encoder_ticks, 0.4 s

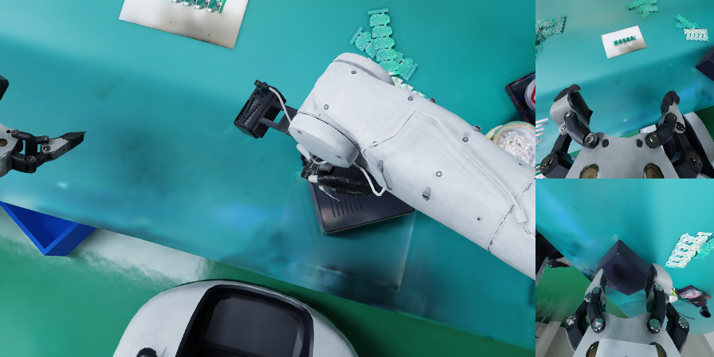R joints 7 -78 -24 -78 -1 -6 68, 419 -32 106, 1 0 -100, 96 -28 1, 70. L joints 109 -79 -121 -133 51 -29 -61, 359 340 213, 78 -23 -58, -28 -96 0, 120. Camera 243 5 921, 15 4 -99, 27 -96 0
2127,1163,1778,1158,2042,1981,2826,70,3288,1150,670,533,2628,1716,1357,120

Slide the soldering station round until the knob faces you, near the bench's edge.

2153,1150,1747,1055,1928,1775,2777,70,3288,1150,670,533,2628,1716,1357,120
